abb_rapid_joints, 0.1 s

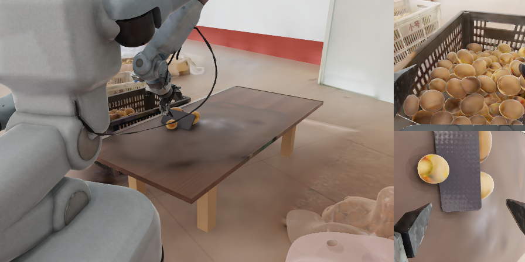R joints 53 65 -125 133 100 -24 65, 432 -180 105, 71 -9 -70, 66 -26 70, 80. L joints 79 -77 -33 -115 -10 25 5, 538 225 113, 95 -12 -28, -13 -99 -3, 101. Camera -730 -544 514, 90 22 -39, 23 -97 0
T_ROB_R: MoveAbsJ [53.1,65.0,-125.4,133.4,99.6,-24.1,64.6], vmax, fine, tool0;
T_ROB_R: g_MoveTo 80.3;
T_ROB_L: MoveAbsJ [78.5,-77.1,-32.6,-115.0,-9.7,24.5,4.7], vmax, fine, tool0;
T_ROB_L: g_MoveTo 101.4;

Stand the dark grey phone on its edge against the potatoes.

T_ROB_R: MoveAbsJ [54.7,65.1,-125.8,133.8,99.7,-23.6,62.9], vmax, fine, tool0;
T_ROB_R: g_MoveTo 80.0;
